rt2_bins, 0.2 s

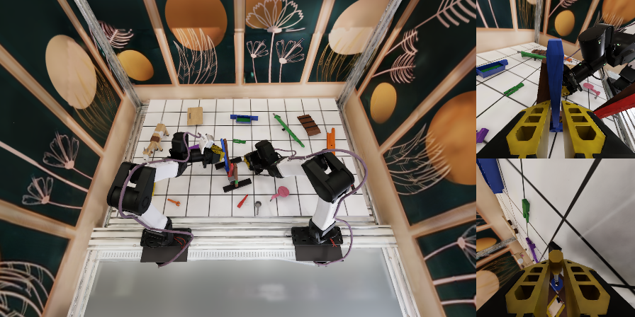R 342 -32 39, 50 53 -68, -64 -31 -71, 16. L 321 80 145, 27 -93 -26, -91 -33 26, 11. Camera -182 3 951, 51 1 -86, -1 -100 -1

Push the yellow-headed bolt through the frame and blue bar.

0 127 126 128 128 130 121 255 128 128 128 128 128 128 255
